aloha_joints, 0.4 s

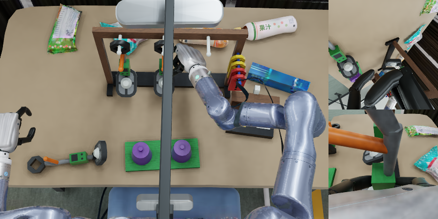R joints 73 -83 29 -87 -176 -45 148, 516 5 175, 2 80 -60, 100 -3 0, 30, tips -11 93 129, -24 112 150, -27 73 96, -43 81 86, -57 79 69. L joints -3 -71 -7 -91 87 86 3, 332 388 176, 50 -63 -59, 83 15 53, 34, tips 21 85 125, 44 112 144, 37 72 86, 53 78 76, 67 77 62. Camera -72 0 1278, 38 0 -93, 1 -100 0
[-0.058, -1.235, -0.120, -1.581, 1.525, 1.509, 0.058, 0.34, 0.021, 0.085, 0.125, 0.044, 0.112, 0.144, 0.037, 0.072, 0.086, 0.053, 0.078, 0.076, 0.067, 0.077, 0.062, 1.277, -1.448, 0.514, -1.519, -3.076, -0.786, 2.581, 0.29, -0.011, 0.093, 0.129, -0.024, 0.112, 0.150, -0.027, 0.073, 0.096, -0.043, 0.081, 0.086, -0.057, 0.079, 0.069]

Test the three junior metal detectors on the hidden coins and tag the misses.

[-0.058, -1.235, -0.120, -1.581, 1.525, 1.509, 0.058, 0.39, 0.020, 0.085, 0.125, 0.044, 0.111, 0.144, 0.037, 0.072, 0.086, 0.053, 0.078, 0.076, 0.067, 0.077, 0.062, 1.275, -1.456, 0.513, -1.527, -3.078, -0.806, 2.587, 0.53, -0.012, 0.088, 0.135, -0.025, 0.121, 0.152, -0.027, 0.073, 0.096, -0.043, 0.081, 0.086, -0.057, 0.079, 0.069]
